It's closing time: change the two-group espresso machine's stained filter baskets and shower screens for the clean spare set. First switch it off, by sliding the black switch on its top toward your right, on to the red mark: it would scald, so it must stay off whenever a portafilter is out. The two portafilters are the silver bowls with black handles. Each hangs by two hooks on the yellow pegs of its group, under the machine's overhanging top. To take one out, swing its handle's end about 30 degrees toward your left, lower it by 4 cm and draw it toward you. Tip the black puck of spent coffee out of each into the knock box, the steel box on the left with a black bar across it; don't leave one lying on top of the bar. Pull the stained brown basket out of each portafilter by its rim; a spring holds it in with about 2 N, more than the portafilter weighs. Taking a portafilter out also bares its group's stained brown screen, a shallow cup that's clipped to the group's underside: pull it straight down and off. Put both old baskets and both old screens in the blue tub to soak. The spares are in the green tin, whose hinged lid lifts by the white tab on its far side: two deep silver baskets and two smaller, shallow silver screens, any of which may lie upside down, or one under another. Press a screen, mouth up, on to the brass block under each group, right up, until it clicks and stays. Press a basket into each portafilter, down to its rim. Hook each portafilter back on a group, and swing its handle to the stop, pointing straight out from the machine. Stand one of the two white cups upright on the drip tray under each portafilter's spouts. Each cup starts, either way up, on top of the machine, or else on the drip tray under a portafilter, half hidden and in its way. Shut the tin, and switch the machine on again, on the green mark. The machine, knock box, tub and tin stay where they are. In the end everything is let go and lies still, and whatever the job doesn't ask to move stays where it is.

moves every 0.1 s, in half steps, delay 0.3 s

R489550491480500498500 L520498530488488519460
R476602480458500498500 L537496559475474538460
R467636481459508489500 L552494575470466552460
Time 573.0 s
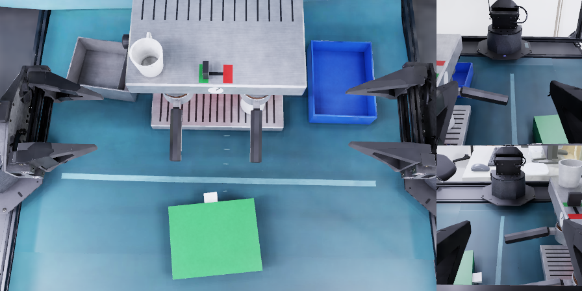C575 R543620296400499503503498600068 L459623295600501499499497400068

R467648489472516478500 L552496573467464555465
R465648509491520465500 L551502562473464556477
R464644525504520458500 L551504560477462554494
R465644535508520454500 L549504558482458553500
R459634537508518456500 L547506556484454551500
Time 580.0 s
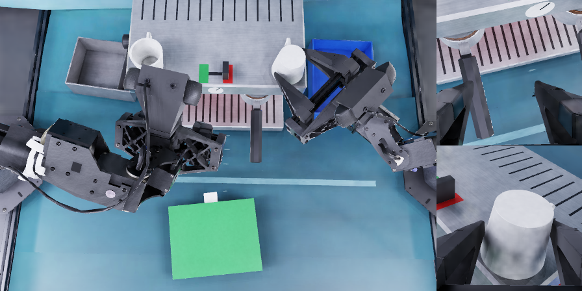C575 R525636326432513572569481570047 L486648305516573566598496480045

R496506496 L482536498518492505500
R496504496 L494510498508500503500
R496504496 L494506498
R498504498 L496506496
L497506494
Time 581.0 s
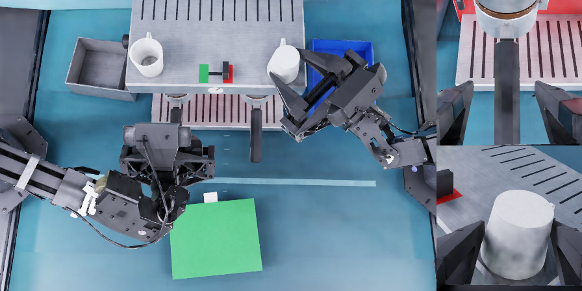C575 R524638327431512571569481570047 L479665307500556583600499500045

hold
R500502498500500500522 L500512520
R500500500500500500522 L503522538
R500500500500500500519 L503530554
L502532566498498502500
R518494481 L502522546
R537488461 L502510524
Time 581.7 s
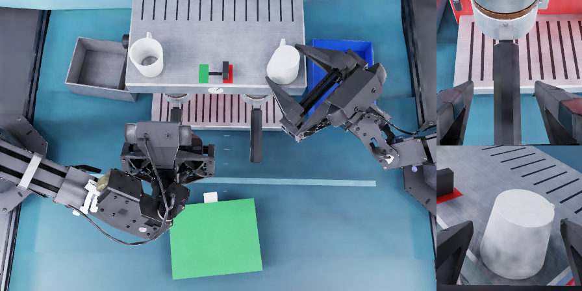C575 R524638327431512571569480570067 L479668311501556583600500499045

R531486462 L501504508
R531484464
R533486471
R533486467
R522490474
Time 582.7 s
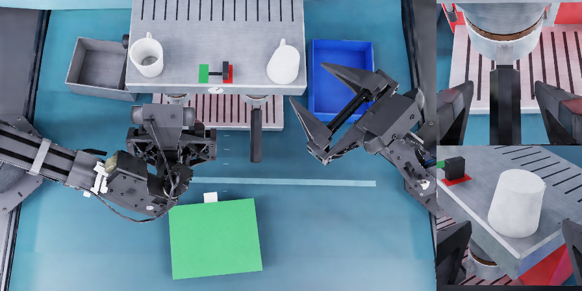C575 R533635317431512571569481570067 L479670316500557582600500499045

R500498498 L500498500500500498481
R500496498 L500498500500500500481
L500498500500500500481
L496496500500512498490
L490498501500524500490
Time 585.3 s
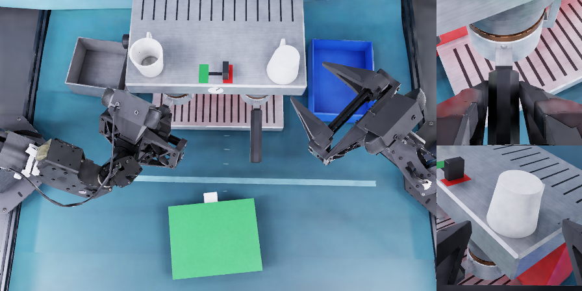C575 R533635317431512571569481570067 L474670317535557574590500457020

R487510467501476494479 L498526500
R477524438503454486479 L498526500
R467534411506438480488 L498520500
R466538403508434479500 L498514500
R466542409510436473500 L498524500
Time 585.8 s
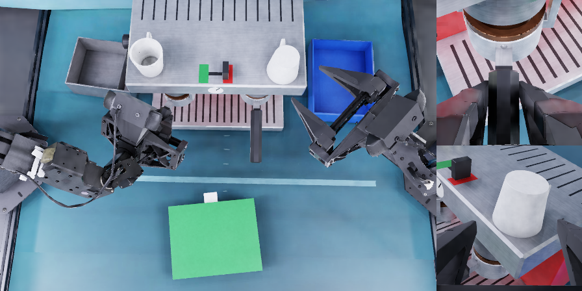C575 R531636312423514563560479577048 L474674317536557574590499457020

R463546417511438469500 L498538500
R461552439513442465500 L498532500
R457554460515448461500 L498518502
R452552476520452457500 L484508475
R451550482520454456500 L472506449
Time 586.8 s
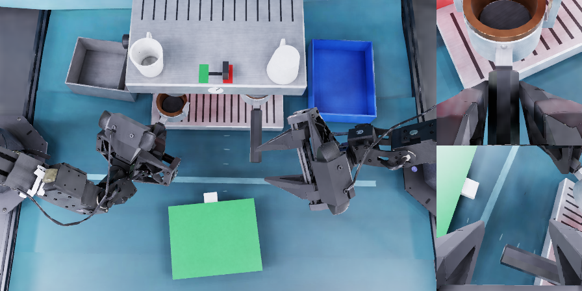C575 R515657287419559494461455580047 L469678307537557573589501454020

R459534489507450464500 L392474565500496502490
R459532489511448465500 L401480602498474498490
R461532489513446465500 L410484617496460496490
R463532491515448465500 L426490620498444498490
R463530491515448465500 L438492617500436502490
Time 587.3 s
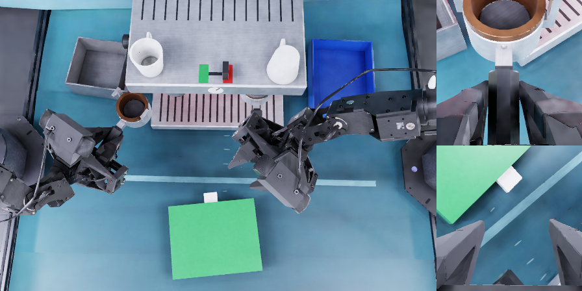C575 R507667284447580472421467552047 L448671312542558570586501448020

R465528491519448465500 L446494616500434504490
R465526489521448466500 L457492611500434502490
R465524483523448466500 L474496570500456502490
R465524481525450466500 L494500530500480502490
R477510486516468479500 L506502502
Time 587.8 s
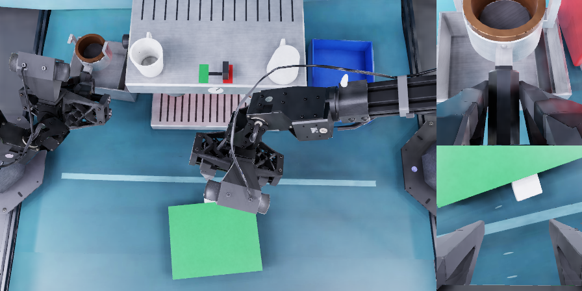C575 R500677283485594471401488512047 L434668339508558581600498492020

R489494489505486492500 L508502499
R494484496 L508502499
R494482498 L506502499
R496484498 L506500499
R498482496
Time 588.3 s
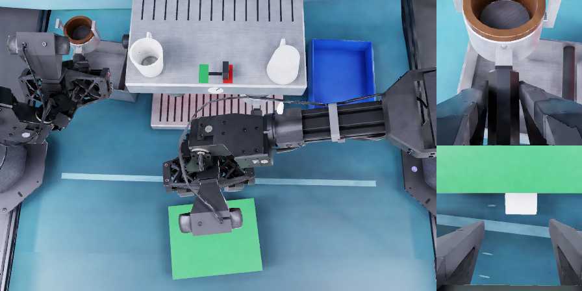C575 R496682282506598481401504489047 L432668343500558582600499500020

R496484500
R496486498
R498490502
R500492502
R498490502
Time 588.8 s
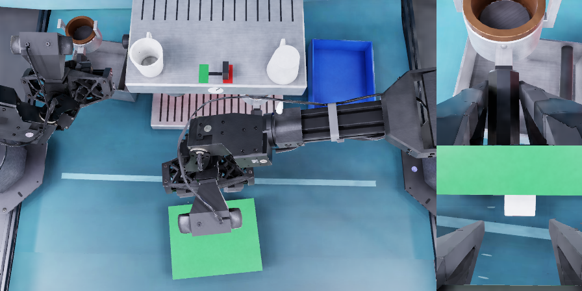C575 R496681281506598480401504489047 L433668343500558582600499501020

R500492502
R500494498
R500496500
hold
hold
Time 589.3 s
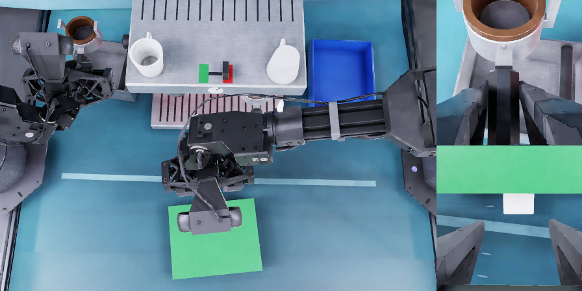C575 R496680281505598480401503489047 L433668343500558582600499501020

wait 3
R500522496 L492504501506510525490
R501544492 L484508503514522549490
R501560488 L480510504519530564490
R505578486501502494500 L475510506520530568490
R509564487501500494500 L473510506520530568490
R511544487501500492500 L471510506522530570490
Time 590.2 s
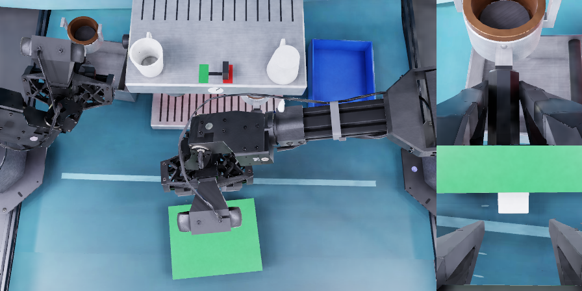C575 R494682281502598480401500490047 L432669343496552585597523490020

R511530489501500494500 L473512506522532570490
R511528491501500494500 L471510506522532570490
R511526493501500494500 L473508506520530570490
R511524493501500494500 L473506506518528570490
R509520493501500494476 L479502506516524572490
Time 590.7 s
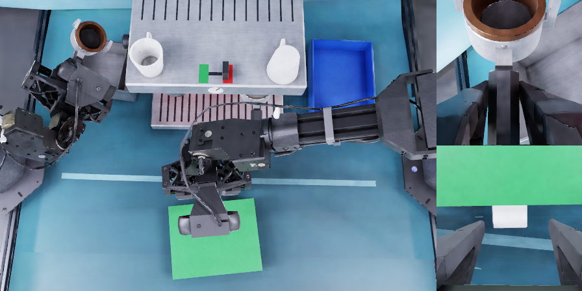C575 R494687280502598480400500490047 L428672344495536593567571476020

R504514494500500496476 L481498506516520574490
R502508498500500498486 L486492505514516573490
L490488503512514575490
L492486503512512575490
L496486504510510573490
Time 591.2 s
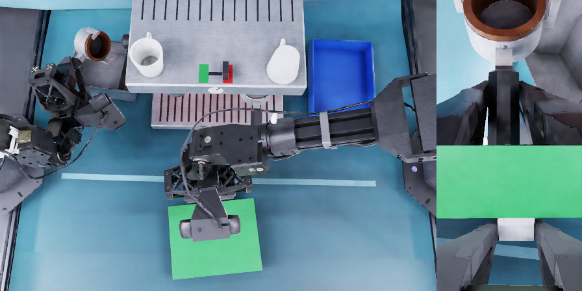C575 R496690279505598480401503490024 L426672344498523597513597478020

L498484504510508571490
L502484502510510571490
R500476498 L502484504512510571490
R499452492 L502484504512510571490
R499432486 L502484502510510571490
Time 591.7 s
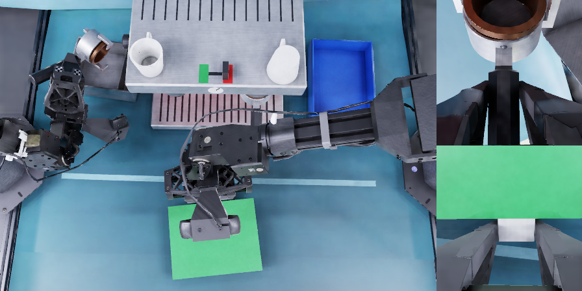C575 R496690279505598480401503490024 L427670345497514599453587486020

R496414482 L502482502510510571490
R492404473501498506500 L498488502506506545490
R493402469501498508500 L492494501505502516490
R493404463501498508500 L490496501
R491404459499498510500 L488498501
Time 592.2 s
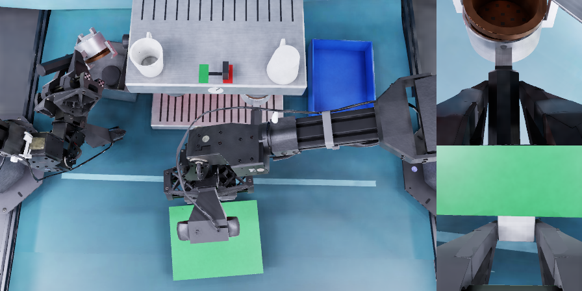C575 R497682278509598481401507491025 L429667345501507600414551498020

R494410451499498510500 L488498503
R494412447499498510500 L488498501
R495414443499498510500 L490498501
R497418438499496510500 L490500501
R500426434499498510500 L494500501
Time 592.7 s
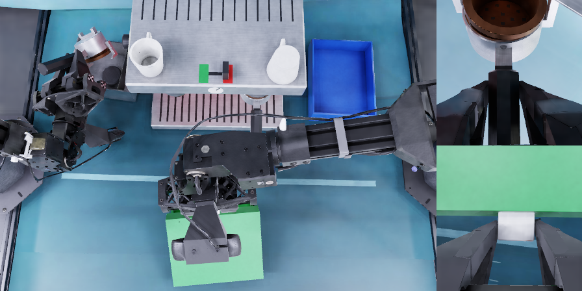C575 R497671271509598482401507491025 L429667345502506600414550498020

R500432432499498510500 L496500502
R500440428499498510500
R500448428497498508500
R500460430497498508500
R498470432499500506500
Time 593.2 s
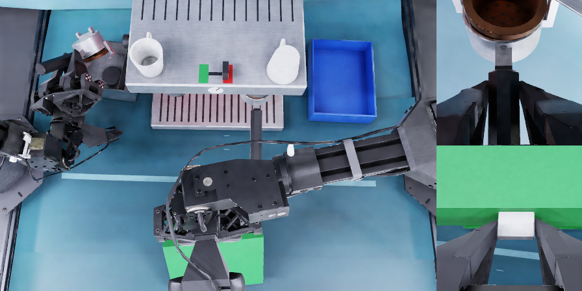C575 R498661259508598484401507491026 L428667346501506600414550498020

R498480432
R500484428
R502494426498498506500
R502502428
R502510430
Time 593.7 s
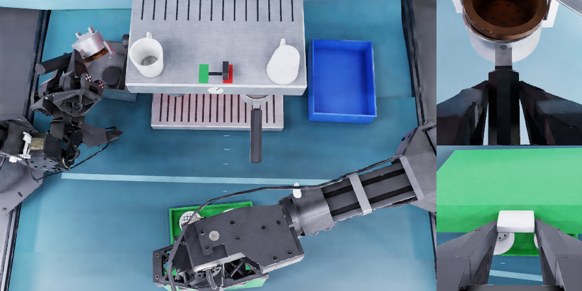C575 R499657244507599484401505491026 L428667346501506600414550498020

R502516430500498504500
R500510456
R498502480
R494496496
R494494501
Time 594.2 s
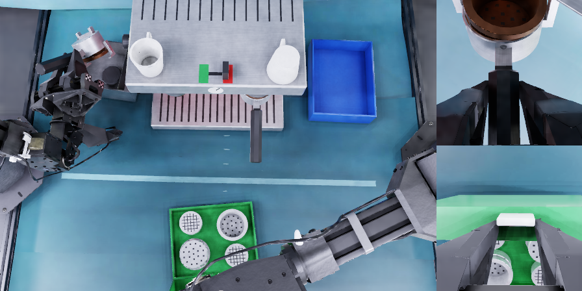C575 R500660228505599485401504490026 L428667346501506600414550498020

R494494499
R494494498
R494494499
R496494500
R498496500
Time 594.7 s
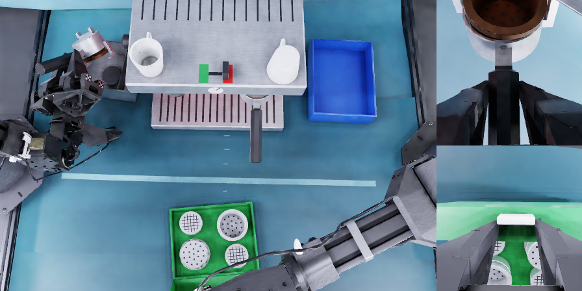C575 R500660228505599485401503490026 L428667346501506600414550498020

R498494500
R498496502
R498496502
R498496502
hold
R500496500
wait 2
R500496500
R500496500500500500521 L496502498497496466490
R500498502500500500521 L492504497494492433490
R500498502500500500513 L490508497493490413490
L490510497491490411490
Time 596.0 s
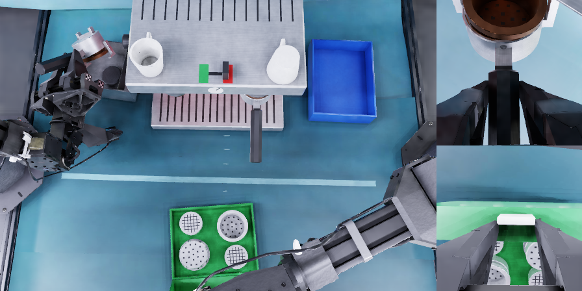C575 R499660228504599484401503490033 L428667346501506600417556497020

R511456513 L490510497492490409490
R518412526502500496500 L490510495492490409490
R562410545503500492500 L493510491492492409490
R603432563505500488500 L495510490492494409490
R630460571505500490500 L516510453492514425490
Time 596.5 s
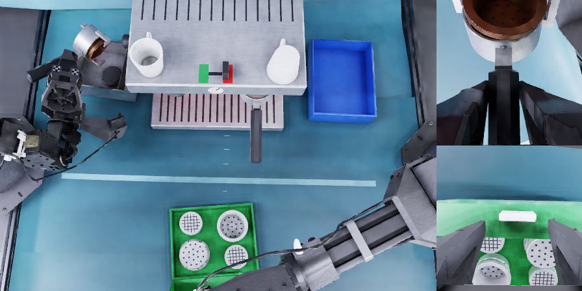C575 R500658229505599485401504490046 L426668345498511599468594489020

R638476572503498492500 L535510421495534441490
R640486574500500498500 L560508383503548468490
R638490578498502504500 L568506365509550487490
R607496585499522508522 L574504360502532482490
R576504595501542510522 L582506358490516471490
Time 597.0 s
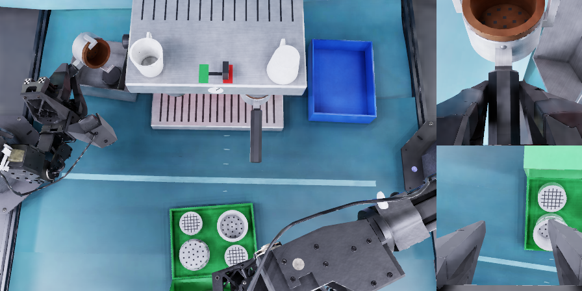C575 R523644242510599487401509490046 L428669337513514598526595483020

R524514592503560506513 L597510372477498464490
R489520585506568502500 L608512383471488461490
R462528575506570499500 L620514388467486461490
R452528570506570499500 L626512390469488463490
R444528570504570498500 L621502402467480461490
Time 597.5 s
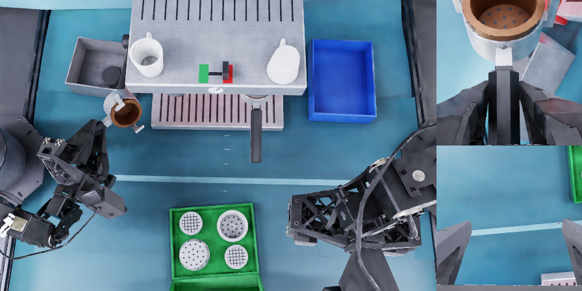C575 R538641262497599486403500522067 L448671306530515594543586472020

R440532567504570496500 L618492412463472459490
R434528569504570500500 L600474432460462456490
R430526566502570502500 L585462449458456456490
R430526568502570502500 L576454458455452458490
R430526570502570504500 L573448462455452460490
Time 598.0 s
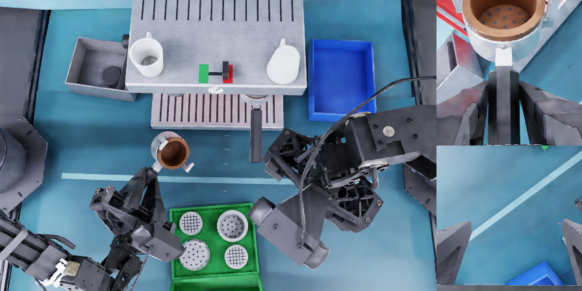C575 R527643277488599493429497570067 L472672286520531593570562465020

R428526570501568506500 L552462474470470473490
R428526572499568508500 L531476487485488485490
R419526551497568510500 L515486489493498493490
R413526535497568514500 L513486491495502494490
R402528494495566518500 L513486493497502494490
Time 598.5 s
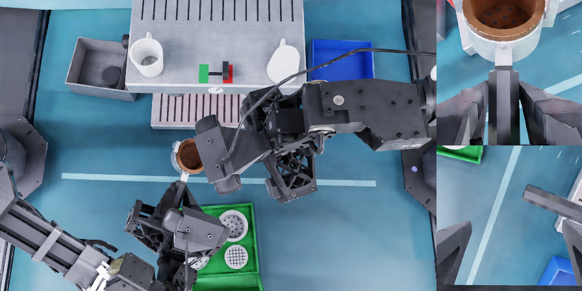C575 R513645291480598501477494597067 L483665281502550587590537477020

R394528467492562521500 L513486491497502494490
R427522464497536514500 L511486493499502494490
R464516477499512506500 L508490497
R489512491 L504494498
R492512499 L502496498
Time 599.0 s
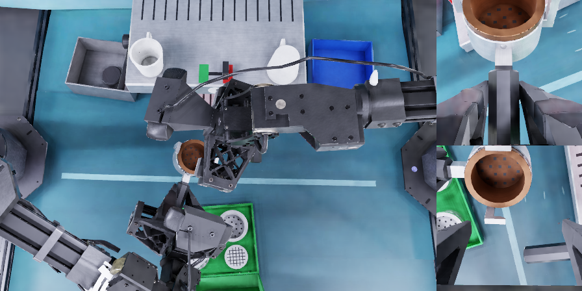C575 R494649292470595509527499596067 L484665280502552586591535477020

R494512501
R494512501
R496510500
R496504500
R500504500
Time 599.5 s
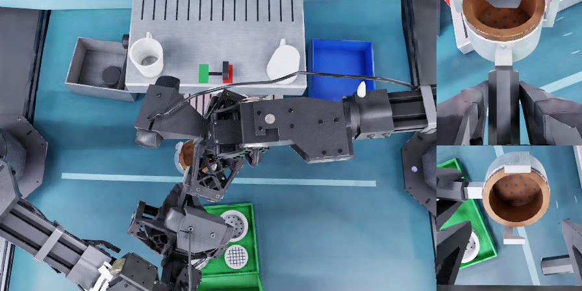C575 R493650291470595509528499596067 L485664280503551586591535476020

hold
hold
R500502496
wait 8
R496512502502500498500
R490520503
R490518501
R492514501
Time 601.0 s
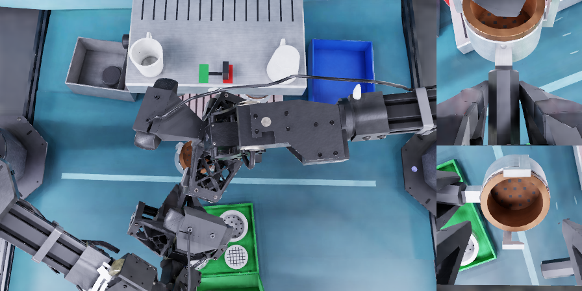C575 R492651291470595510528499596067 L485664280503551586591534476020

R492512503
R492514501
R494516503
R496518506
R496516506
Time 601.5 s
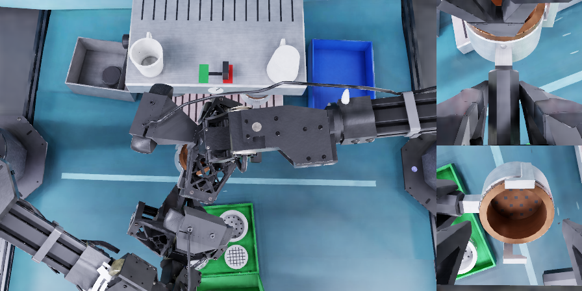C575 R491654291470595510527498596067 L485664280503551586591534476020

R499518506
R501512506502500500500
R502508504
R503506506
R506506504
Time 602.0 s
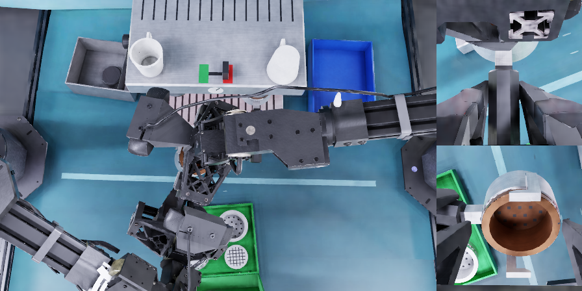C575 R489657291469595510527498596067 L485664280503551586591534476020

R506504504
R506506504
R504504504
hold
hold
hold
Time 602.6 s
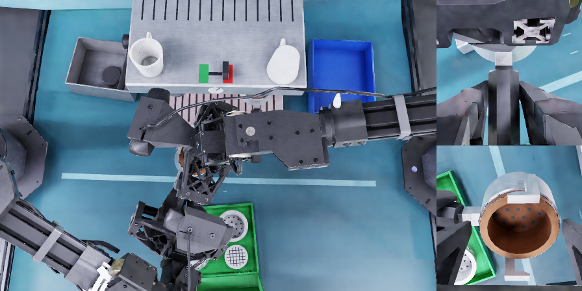C575 R489658291469595511527498596067 L485664280503551586591534476020

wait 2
R502500500500500500487
R502500500500500500487
R500498502500500500492
R500498498498500500495
R500498500500500500495
R500498498500500500495
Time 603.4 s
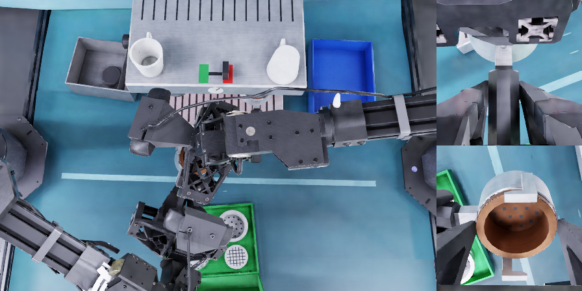C575 R489658292470595511527497596060 L485664280503552586591534476020

R500498500500498500505
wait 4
R504486496500500500490
R508474495
R519440494
R529408488
R551396484500496502490 L496504500
R566406479500494498490 L496504500
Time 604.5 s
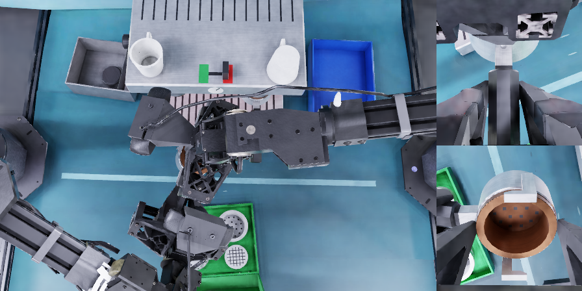C575 R490657292471595511527497596059 L485663280504551586591534476020

R599450474501488494490
R627496471501482488490
R645522468501478486490
R647532468501476486490
R646538482501478488490 L458486476498514496490
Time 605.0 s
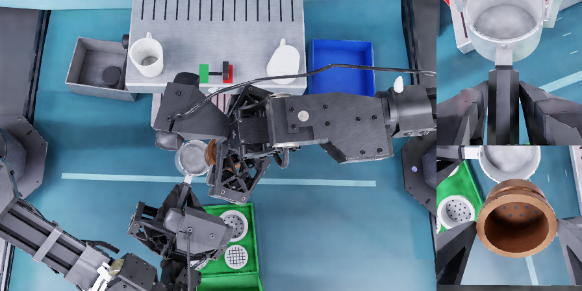C575 R508642288475596510522496597059 L485664280503552586591534476020

R645544494501480490490 L412472454497526490490
R632552531501492490490 L386470424493538483490
R619558562499504490490 L377480407492544481490
R609564587499518492490 L390512400490544481490
R608566597497528492490 L400536397489542483490
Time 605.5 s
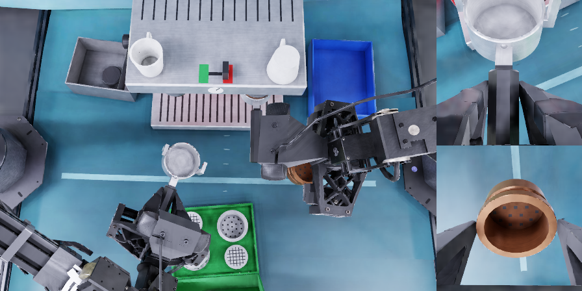C575 R537647286481598507508495600059 L476660276512552584590529469020

R606566595497534494490 L417562393487536485490
R607566593497540494490 L425574391487532485490
R592566602495550490490 L458600402491518489490
R577564613493558485490 L485622410495504494490
R542560626488558481490 L505614436
